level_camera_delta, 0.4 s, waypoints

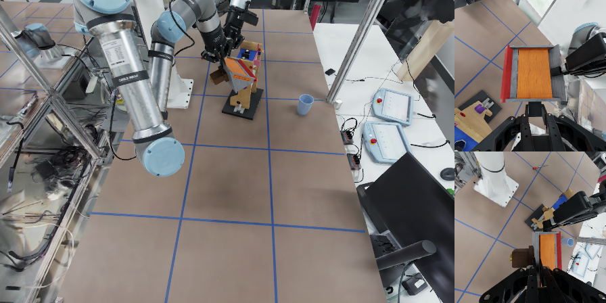R -18 554 819, 24 95 19, 86 -30 41, 7. L -8 580 924, -31 83 -46, -78 -50 -38, 30. Camera 1008, 0 82 58, 100 0 0

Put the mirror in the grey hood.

R500500501500500500493 L500500502500500500522
